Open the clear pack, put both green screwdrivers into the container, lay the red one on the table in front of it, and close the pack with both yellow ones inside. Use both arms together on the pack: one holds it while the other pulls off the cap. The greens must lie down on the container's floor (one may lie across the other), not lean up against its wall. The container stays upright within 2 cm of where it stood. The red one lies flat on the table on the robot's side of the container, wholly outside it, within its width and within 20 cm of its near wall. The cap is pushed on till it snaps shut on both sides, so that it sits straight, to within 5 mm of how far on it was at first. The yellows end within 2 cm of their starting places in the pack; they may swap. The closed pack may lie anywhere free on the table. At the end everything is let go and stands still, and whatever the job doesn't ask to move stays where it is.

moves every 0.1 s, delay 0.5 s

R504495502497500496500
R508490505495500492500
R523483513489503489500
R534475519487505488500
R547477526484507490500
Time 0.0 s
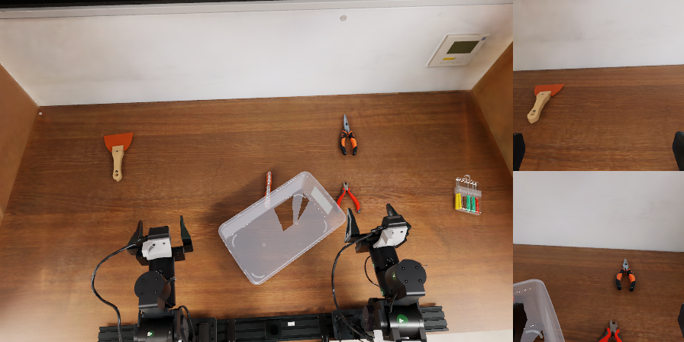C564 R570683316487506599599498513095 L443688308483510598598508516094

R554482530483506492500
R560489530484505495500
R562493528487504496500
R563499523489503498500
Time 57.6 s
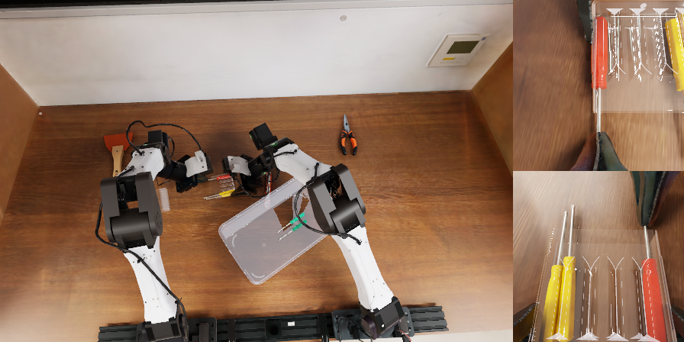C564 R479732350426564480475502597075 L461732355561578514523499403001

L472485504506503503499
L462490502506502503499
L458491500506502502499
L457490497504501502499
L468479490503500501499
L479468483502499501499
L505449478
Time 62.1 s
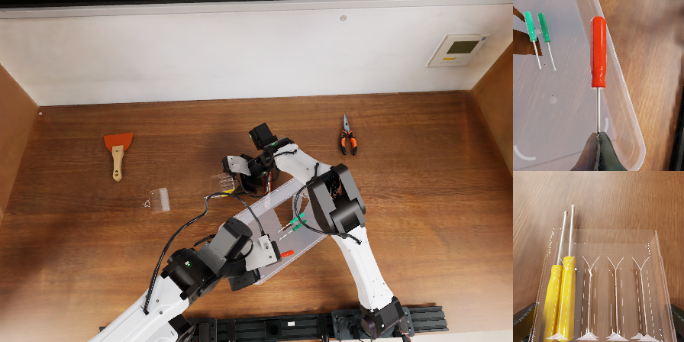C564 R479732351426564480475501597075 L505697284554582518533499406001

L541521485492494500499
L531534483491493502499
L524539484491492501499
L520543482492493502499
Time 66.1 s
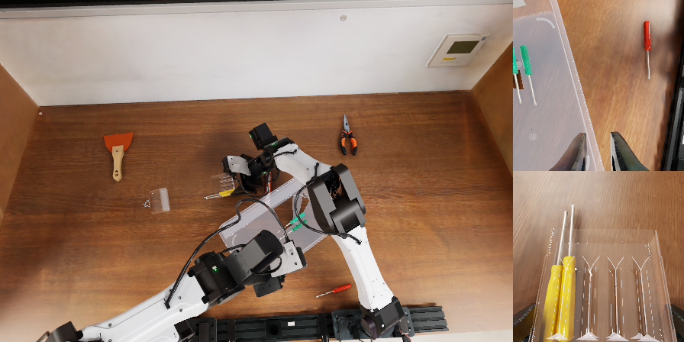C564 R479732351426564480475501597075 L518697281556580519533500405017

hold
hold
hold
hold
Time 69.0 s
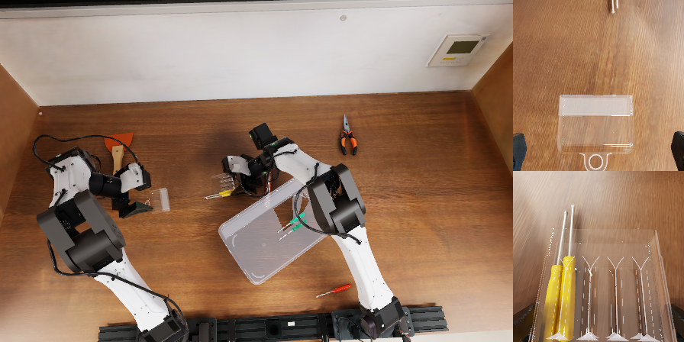C564 R479732351426564480475501597075 L423717335560578515526498404093

L501508499
L501508499
L501507499
L501505499
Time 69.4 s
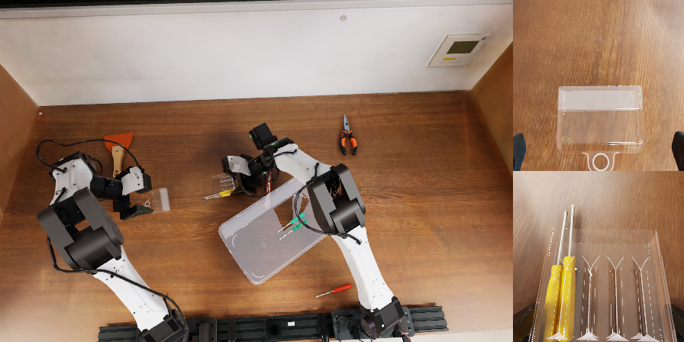C564 R479732351426564480475501597075 L423720335560578516526500403093

L500503500
hold
hold
hold
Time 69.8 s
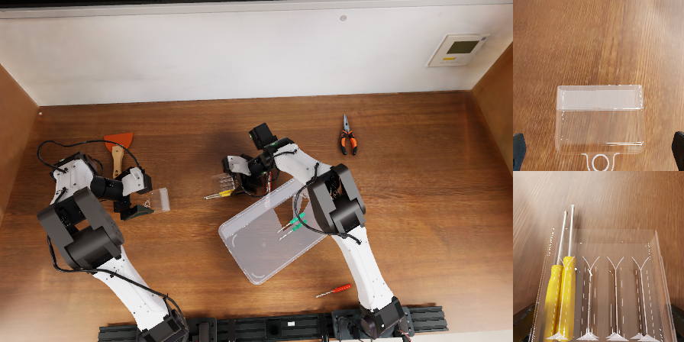C564 R479732351426564480475501597075 L423721335560578515525499403093

hold
hold
L508508502499500499500
L515518504498501499500
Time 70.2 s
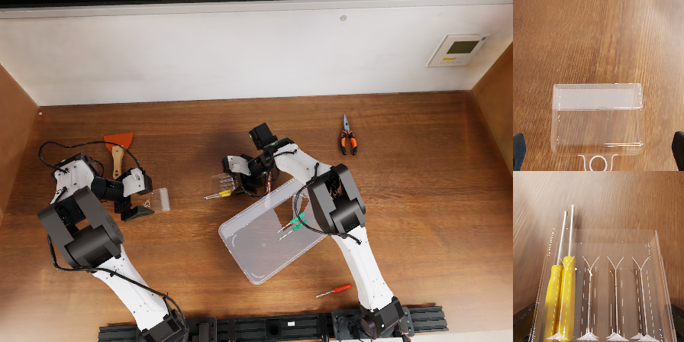C564 R479732351426564480475501597075 L423723335560578514525498403093

L516522502497500498500
L516521500497500498500
L509514500
L506509500
L505505500498499499492
L505502499498499499492
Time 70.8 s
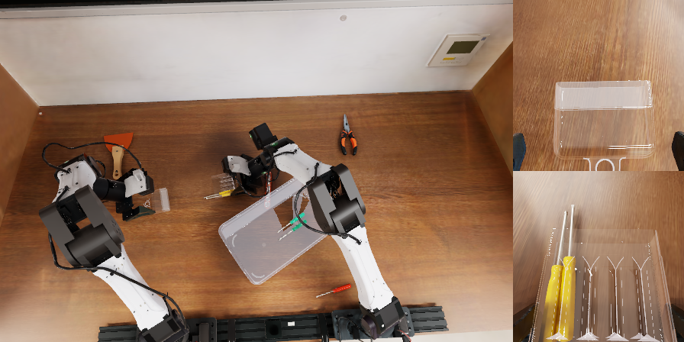C564 R479732351426564480475501597075 L424726336560579515524500403093

L505501500
L505500500
L505500500
L505500500
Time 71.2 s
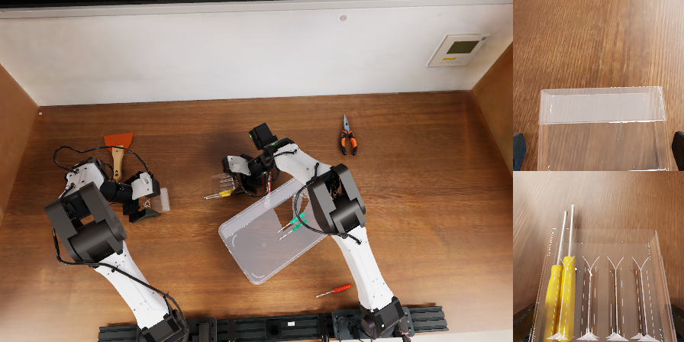C564 R479732351426564480475501597075 L425731336560579514524499403091

L500500498499498499480
L495500498500497499480
L494499498500498499485
L496499499500498499485
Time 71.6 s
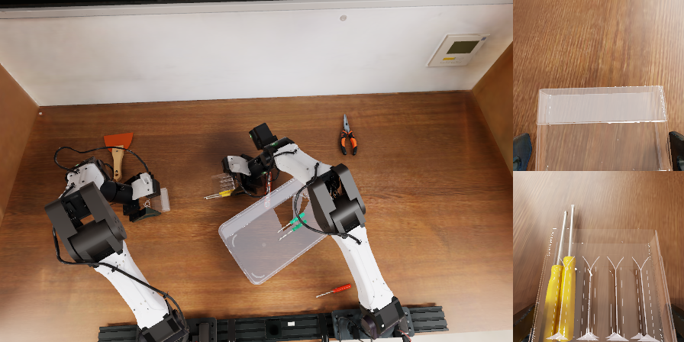C564 R479732351426564480475501597075 L425731336560579514524499403086

L496499499500498500486
L496499500
L496499499
L512492504500498498490
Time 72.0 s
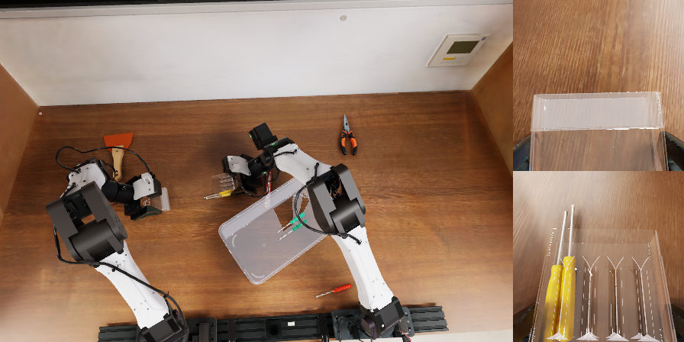C564 R479732351426564480475501597075 L426732336560579513524498403075

L527486509500497497490
L539488512500498498490
L550490514500501499490
L549492513500502500490
L543493510
L534495506
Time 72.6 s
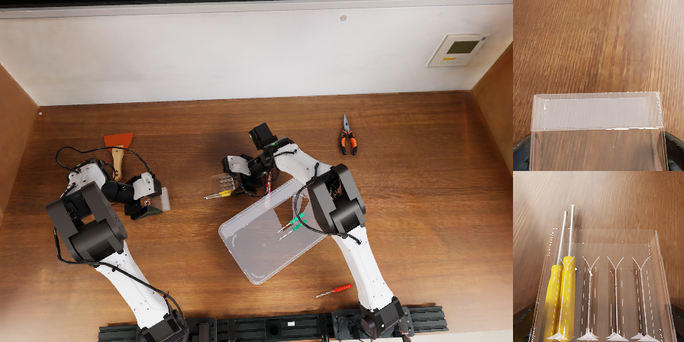C564 R479732351426564480475501597075 L427732336560578514526497403075

L529497504499500500490
L520499502
L513500501500500501490
L508500499
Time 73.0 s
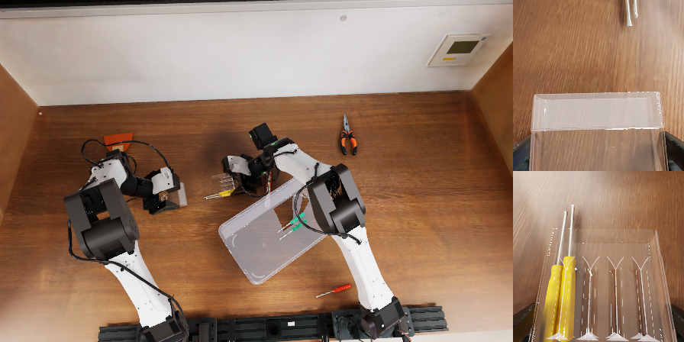C564 R479732351426564480475501597075 L441732341561578513524498403075

L507500498
L506500498
L506500498
L505500498
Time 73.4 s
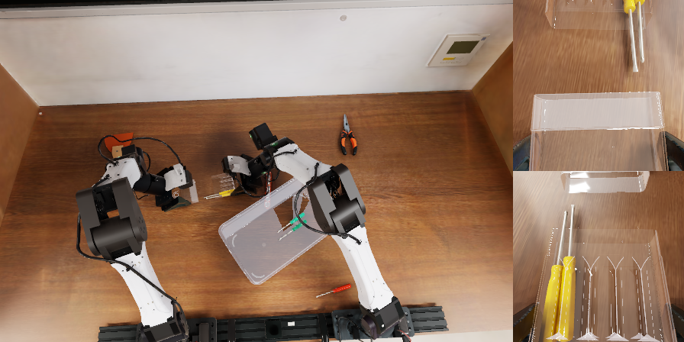C564 R479732351426564480475501597075 L448732343561578514524498403075

L503500498
hold
hold
hold
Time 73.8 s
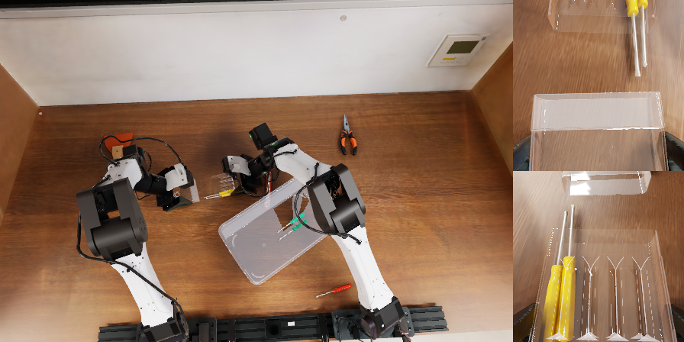C564 R479732351426564480475501597075 L449732344561578514525498403075

hold
L498500500
L498500500
L498500500
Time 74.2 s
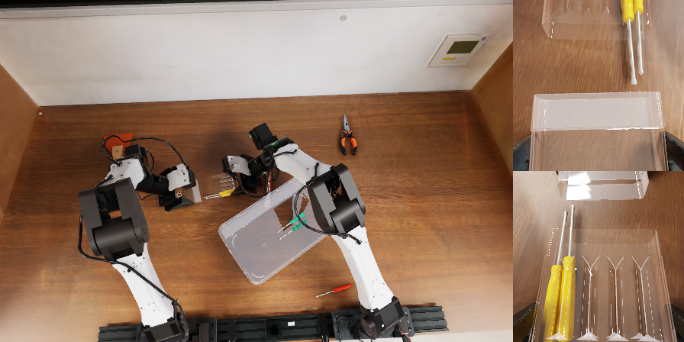C564 R479732351426564480475501597075 L450732343561578514524498403075

L498500500
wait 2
L506500502
L514499504499500500490
L520500505
L523501506
L522501506
L522501505
L521501505499500499490
L521501505
R498500498500499500490 L520501504
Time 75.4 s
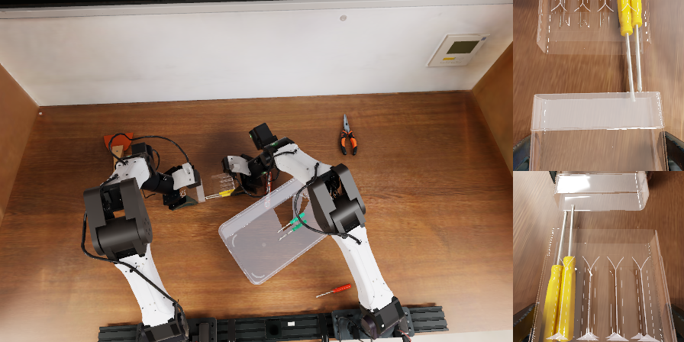C564 R479732351426564480475501597075 L454732344560579512523498403075

R495500495 L518501504499500498490
R493500494500498501490 L517501503500501498490
R494500493 L512501503
R495500494 L511501502
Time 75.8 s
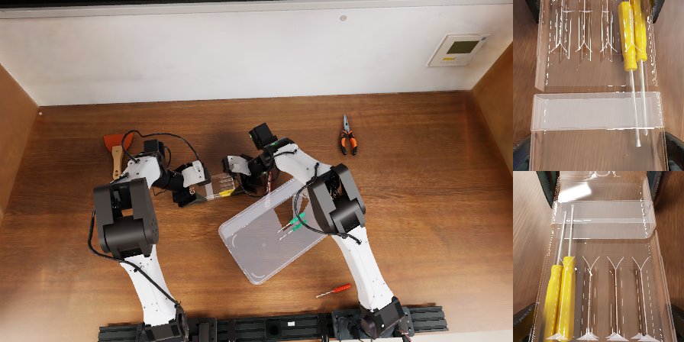C564 R479732351426564480475501597075 L460732346559580512522498403075

R496500494 L511501502
R495500494 L511501502
R495500494 L511501502
R495500494 L511501502
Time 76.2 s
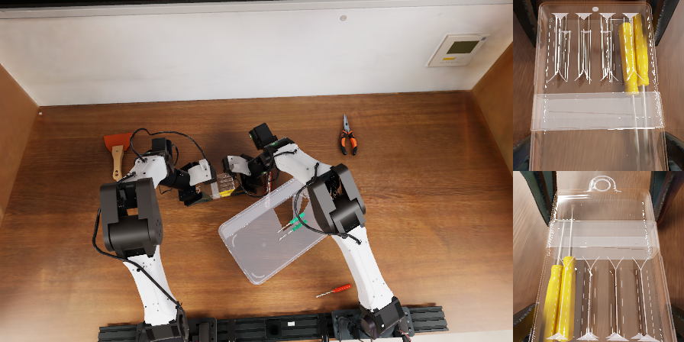C564 R479732351426564480475501597075 L464732347559580512522498403075

R496500495 L511501502
R496500495 L511501502
R495500494 L511501502
R495501494 L511501502
R495501494 L511501502
R495500494 L511501502
R495500494 L511501502
R495500494 L513500502500501496490
R495499494499498502490 L516499503501501494490
R495499494499498503490 L519498503501501492490
R494498494499498504490 L521498503501502491490
R493498493499498504490 L520498502501502491490
R494499493499498504490 L518498502501503492490
R495499493498498504490 L517497501501503492490
R494499493498498503490 L517498501501503492490
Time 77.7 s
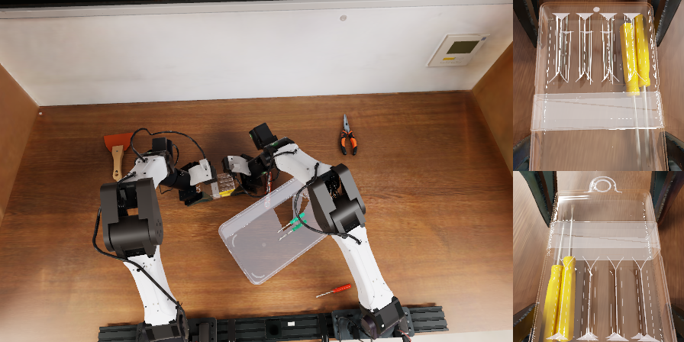C564 R479732351426564480475501597075 L464732347559580512523498403075

R494499493499498503490 L517498501501503492490
R494498494499499503490 L517497501501503492490
R494498493499498503490 L516498501501503492490
R495499493499498503490 L516498501501503492490
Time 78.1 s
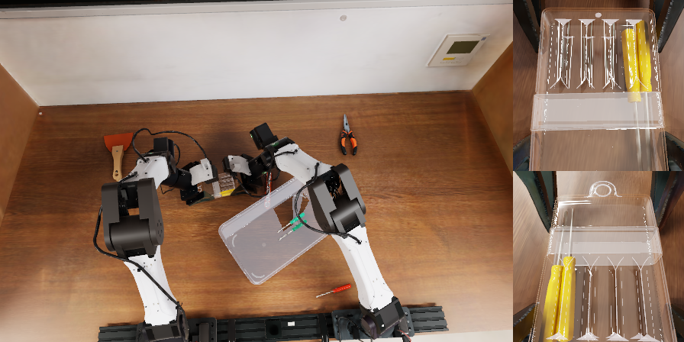C564 R479732351425564480475501597075 L465732348559579513523498403075

R494498493499498503490 L516498501501503492490
R494498493499498503490 L516497501500502492490
R494498493499498502490 L516497501500502492490
R494498493499498502490 L516497501501502492490
R494498493499498502490 L516497501501502492490
R494498493499498503490 L516498501500503492490
R494498493499498502490 L515498500500503492490
R494498493499498502490 L515497500500503492490
R499497500500500501490 L502496501501502496490
R504495506501501499490 L489494502501501500490
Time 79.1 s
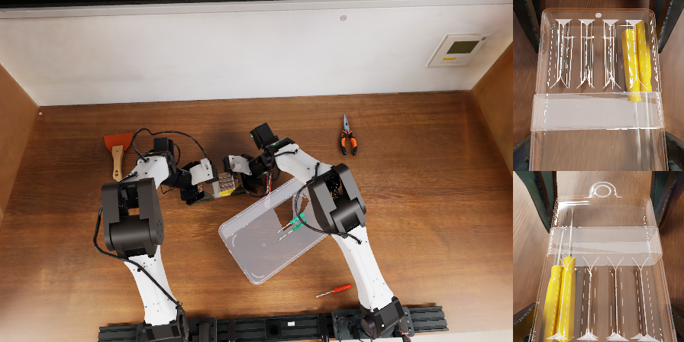C564 R480732351425563480475501597075 L465732348560579513523498403075

R503493506 L489494502
R501490506 L490494504
R500490507503501500518 L490493505502500500518
R500489507503502500518 L490492506503500500518
R500480506503501501513 L490484507503500500512
R498471503503499502500 L489477508504500500500
R500461506505499503500 L486467511506500500500
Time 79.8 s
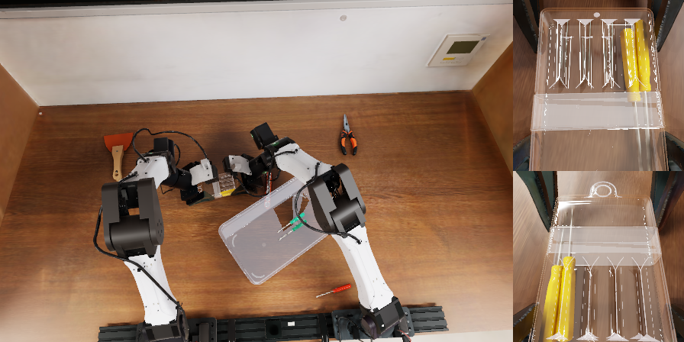C564 R480732351425563480474501597075 L465732348560579513523498403075

R502450508506498505500 L482458515509500501500
R508434509506499506500 L476444513509499501500
R514418511506499507500 L470432511509499501500
R510416511507499508500 L470439509508498500500
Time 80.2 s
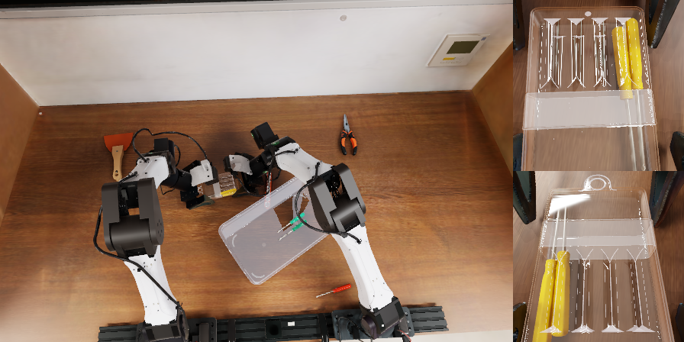C564 R481732352427565481476502597092 L466732346560579510521496402091

R501416511510498510500 L475451507507498500500
R492425507511497512500 L483468505505498500500
R488435506511496512500 L487477507506499500500
R487441505510496512500 L487479509507498500500
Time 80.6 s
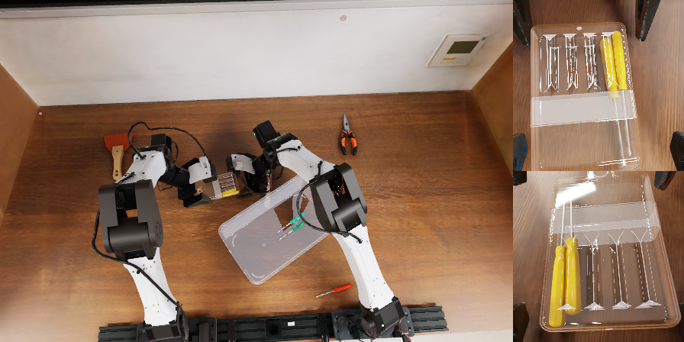C564 R485731351431569477477509597092 L464724344561579506520493402091

R486442505510496512500 L487479509507498500500
R486444505510497512500 L488479509507498500500
R486445504510497512500 L487479509507498500500
R488448503508497512500 L490482507506498500500
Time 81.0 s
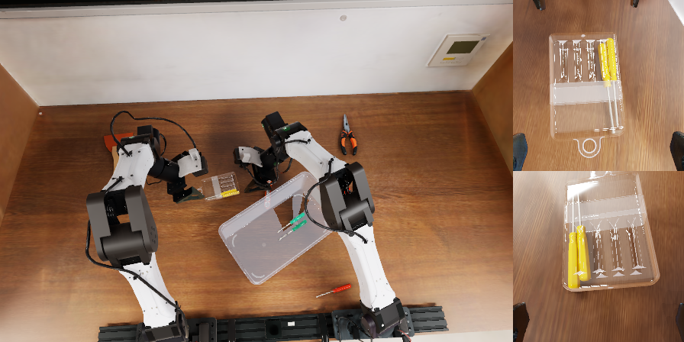C564 R491724352433571477480512597092 L460715344561579506520492402091

R490455502507497511500 L495487505504499500500
R492470501504498508500 L500494502
R495486499501499504500
R498498499
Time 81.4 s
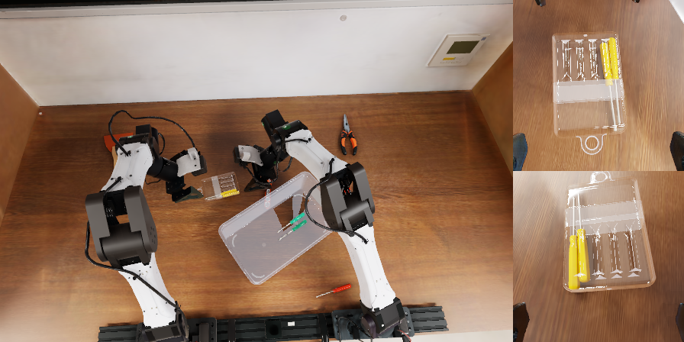C564 R490722353433571478479510597092 L459713345560579508521494402091

R500502499
R500503499
R500503499
R501503499
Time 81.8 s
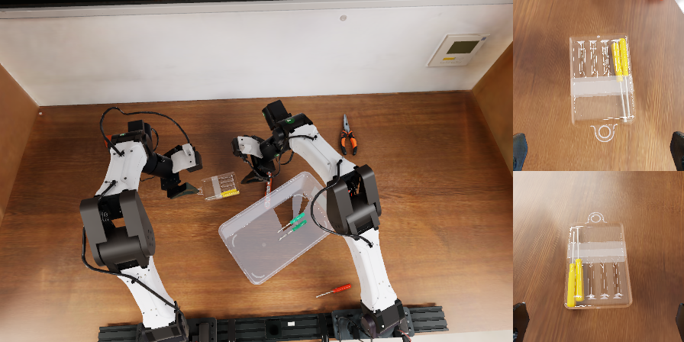C564 R488710354427566481476501597092 L457709346559579512522498402091

R501503499
R501503499
R501503499
R501503499
R501503499
R501502499
R501502499
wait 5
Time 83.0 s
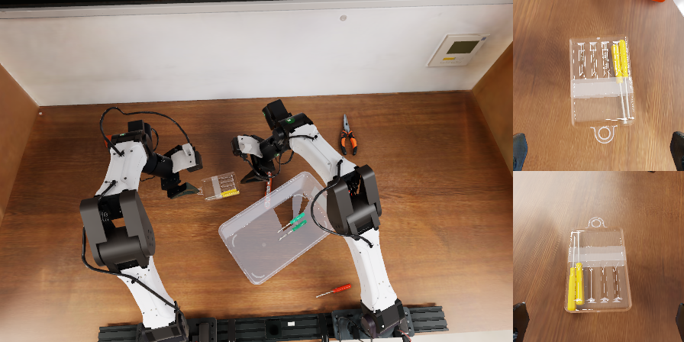C564 R488709354426565481476502597092 L457709346560579512522498402091

hold
hold
hold
hold
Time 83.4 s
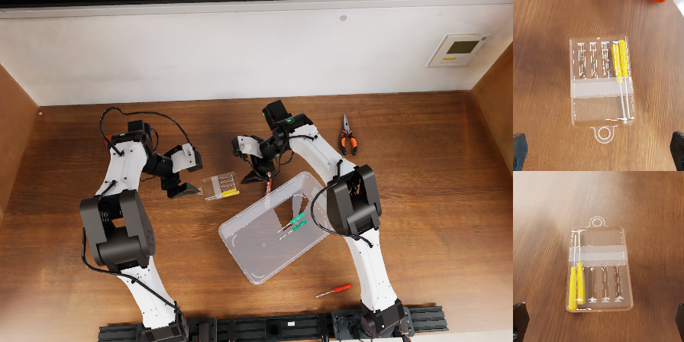C564 R488710353426565481476502597092 L457709346560579512522498402091

done
